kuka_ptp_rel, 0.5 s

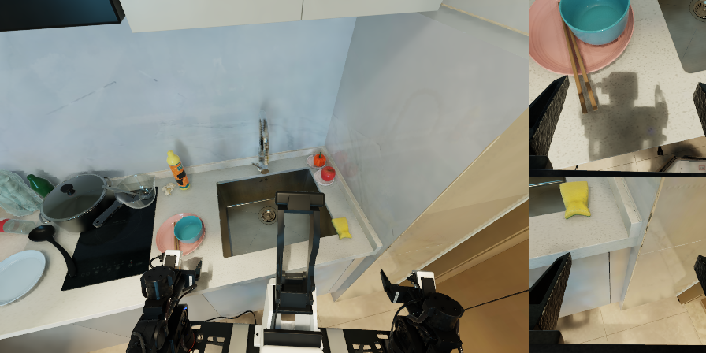R joints -2 0 1 -2 0 0, 142 -335 159, 91 -3 -42, -2 -100 3, 93. L joints 7 12 -4 0 -3 4, 152 340 145, 84 5 -55, 2 -100 -7, 93. Camera -98 63 883, 65 4 -76, 5 -100 -1

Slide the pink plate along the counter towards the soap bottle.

L: PTP_REL {A1 28.28, A2 31.42, A3 -7.60, A4 -2.22, A5 -21.39, A6 15.42}
